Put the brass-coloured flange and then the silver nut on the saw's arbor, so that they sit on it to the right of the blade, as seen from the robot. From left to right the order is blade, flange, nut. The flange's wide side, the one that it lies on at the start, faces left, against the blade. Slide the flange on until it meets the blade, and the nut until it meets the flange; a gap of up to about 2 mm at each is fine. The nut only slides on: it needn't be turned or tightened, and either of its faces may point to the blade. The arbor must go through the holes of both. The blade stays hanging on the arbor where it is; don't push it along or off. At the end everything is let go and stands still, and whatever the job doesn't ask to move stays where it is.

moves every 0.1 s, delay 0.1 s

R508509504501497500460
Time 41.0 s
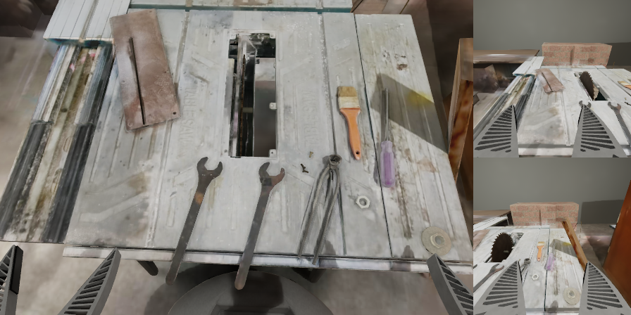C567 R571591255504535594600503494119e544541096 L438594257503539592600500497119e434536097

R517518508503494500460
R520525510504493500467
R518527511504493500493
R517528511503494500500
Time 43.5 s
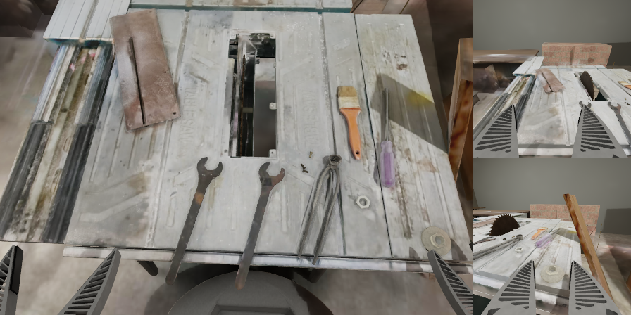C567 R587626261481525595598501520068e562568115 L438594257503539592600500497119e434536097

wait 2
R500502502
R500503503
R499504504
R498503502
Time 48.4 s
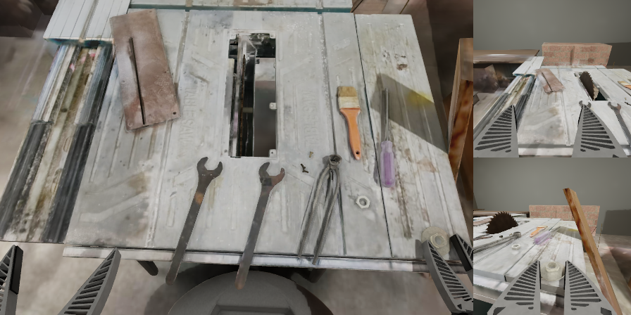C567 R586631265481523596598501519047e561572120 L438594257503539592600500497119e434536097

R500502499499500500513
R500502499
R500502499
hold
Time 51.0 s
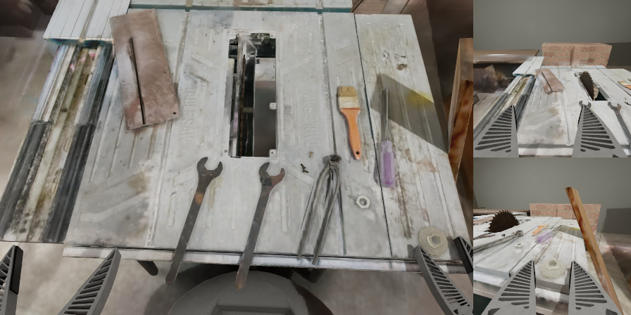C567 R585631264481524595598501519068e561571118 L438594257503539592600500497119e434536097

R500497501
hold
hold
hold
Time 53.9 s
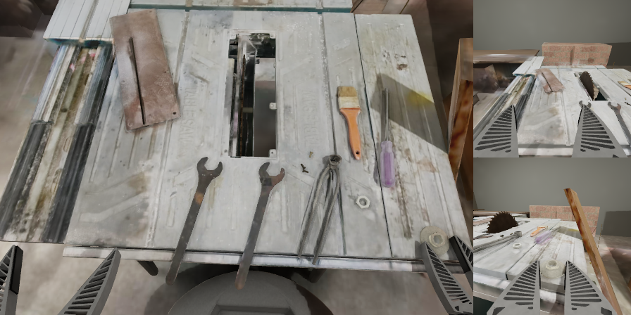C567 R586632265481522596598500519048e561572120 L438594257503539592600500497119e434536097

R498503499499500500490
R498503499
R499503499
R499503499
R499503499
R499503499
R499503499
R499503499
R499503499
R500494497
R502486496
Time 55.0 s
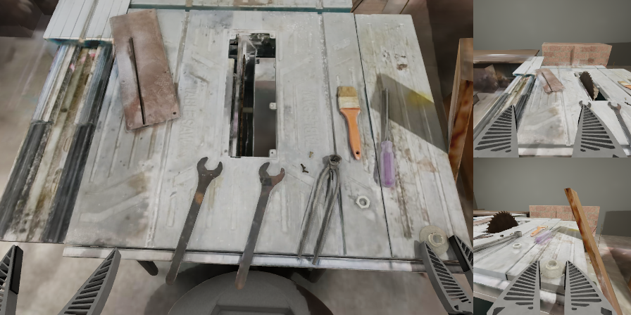C567 R585632265481523596598500519048e561572119 L438594257503539592600500497119e434536097

R504480497497502505490
R503479498494503510490
R498482500490503512490
R494484502488504513490
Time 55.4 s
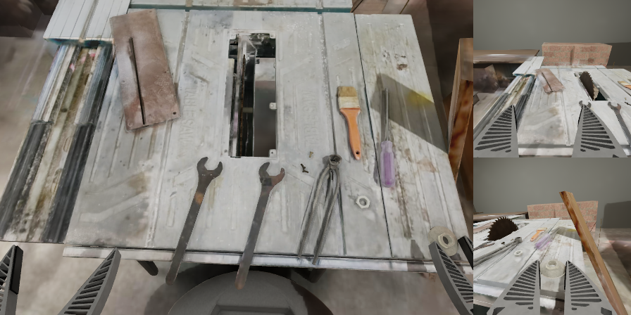C567 R586626264482527594598511516048e562569116 L438594257503539592600500497119e434536097

R489486505487504514490
R486487507487504514490
R482486511487504513490
R480484515487503512490
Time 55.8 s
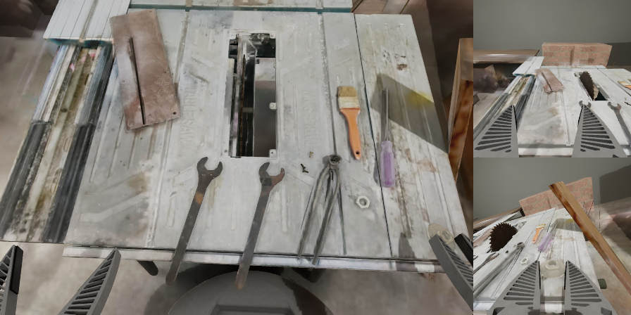C567 R582622265481541589594533505048e564569116 L438594257503539592600500497119e434536097

R476484519487503512490
R473485522487504512490
R470485526488505511490
R470484529489505510490
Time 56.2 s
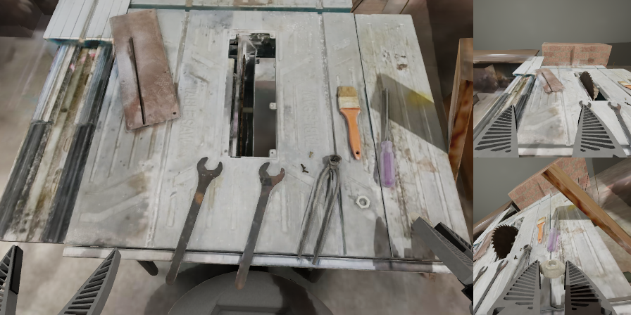C567 R573619271478555580587549491048e564578131 L438594257503539592600500497119e434536097

R478484523494503507490e480520561
R478486524495504506490e493510546
R477493523491506507490
R478493524491505507490e505505536
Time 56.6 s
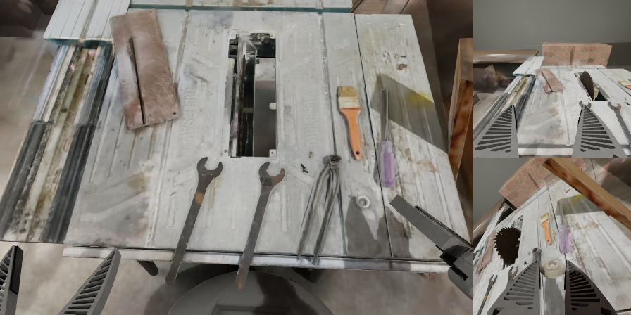C567 R564616278476562575581555480048e559586153 L438594257503539592600500497119e434536097

R473493526490506508490e548500513
R476495527489508507490
R481500522489508506490e622469503
R482506521488509505490e618455525
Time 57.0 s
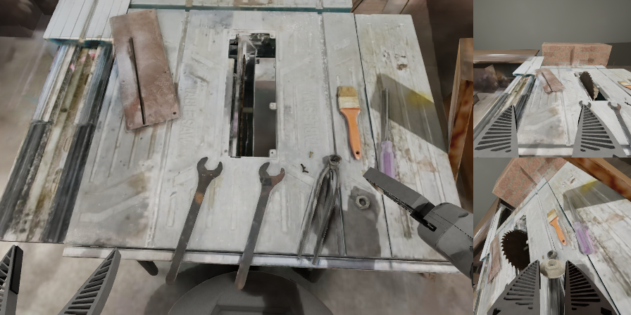C567 R552612288473566570573562470048e574585160 L438594257503539592600500497119e434536097

R481507524487510505490e601448548
R484503528488511504490e576449563
R490499534490512503490e551454570
R493491540493512503490
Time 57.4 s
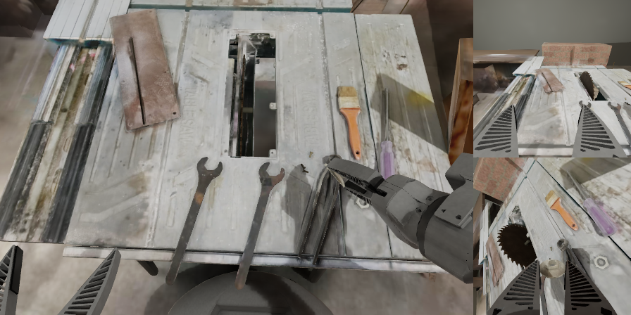C567 R538617293471575559563561452048e605571172 L438594257503539592600500497119e434536097

R488485541495511504490
R482486539495511505490e499478558
R481486540496512506490
R481484540497511506490
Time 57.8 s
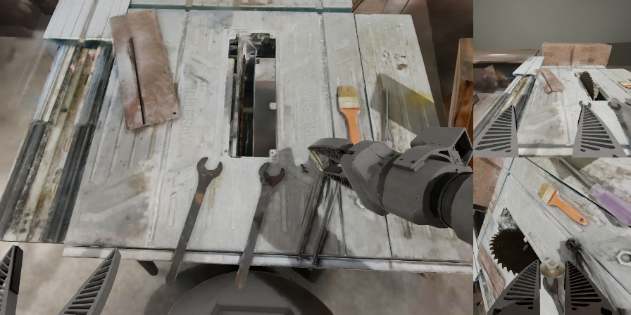C567 R531618303474581553552558437047e609562194 L438594257503539592600500497119e434536097

R475492533495511507490e480490544
R474495532494512507490
R477492531496511506490
R474499526495511506490e471497531
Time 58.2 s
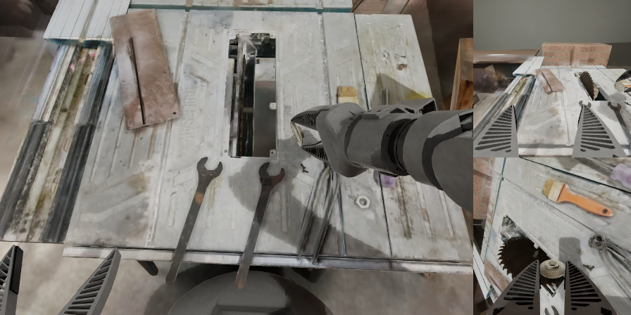C567 R523617315475583551537556426047e602560210 L438594257503539592600500497119e434536097

R473505525493512507490e467496531
R479500525495511506490
R481502522496511505490
R481507518495511505490
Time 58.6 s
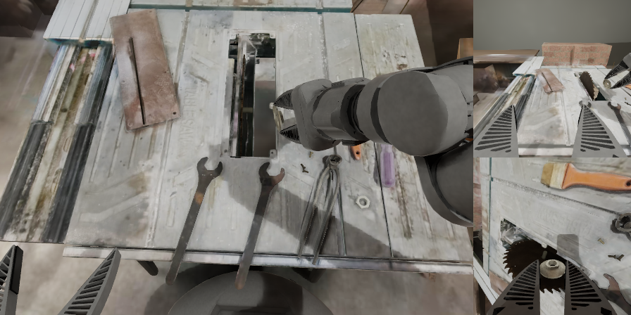C567 R515620324476585548521553418047e591559221 L438594257503539592600500497119e434536097

R482507515495510505490e478493518
R487504511497506504490e489489515
R495499514499506502490
R496502512499507502490
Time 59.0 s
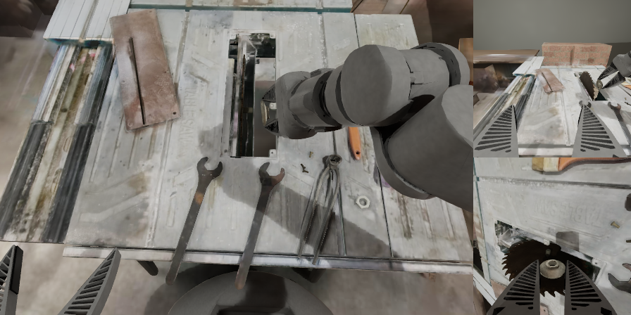C567 R509623329476586546509549413047e583558226 L438594257503539592600500497119e434536097

R494505507498506503490
R494505505498505503490
R496505504498505502490
R497505502498504501490
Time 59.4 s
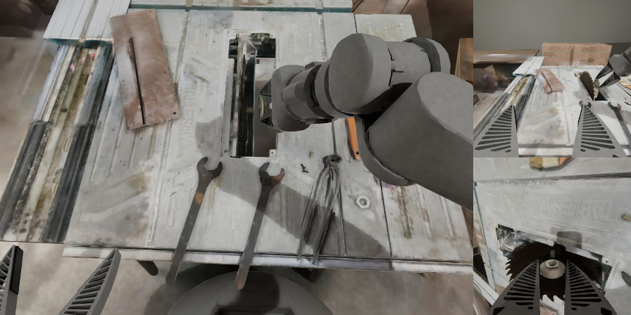C567 R507624333477586546502548412047e578559228 L438594257503539592600500497119e434536097

R497504503498504502490
R497503504498504502490
R497503503499503502490
R498502501
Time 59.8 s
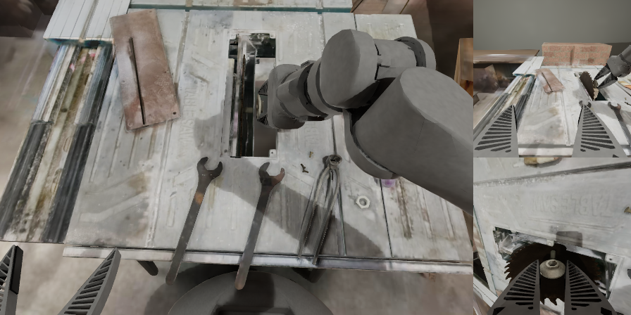C567 R506626334477586546497546411047e575559228 L438594257503539592600500497119e434536097

hold
hold
hold
hold
hold
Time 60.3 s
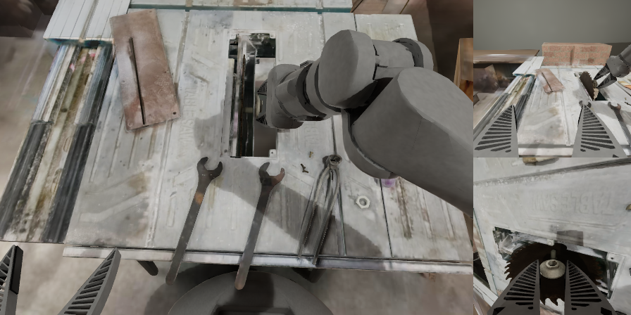C567 R506626334477586546496546411047e574559228 L438594257503539592600500497119e434536097

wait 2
R501510505
R501520509
R500524510
R499523509
